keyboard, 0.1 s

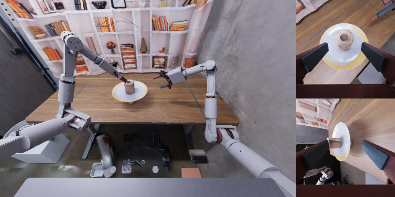R 60 377 585, -75 55 36, 58 82 -5, 77. L -166 337 567, 42 81 42, 72 -1 -70, 78. Base. Head 0 42. Camera 570, 0 66 75, 100 0 0

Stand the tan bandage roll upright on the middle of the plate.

L> a3 r4 s3
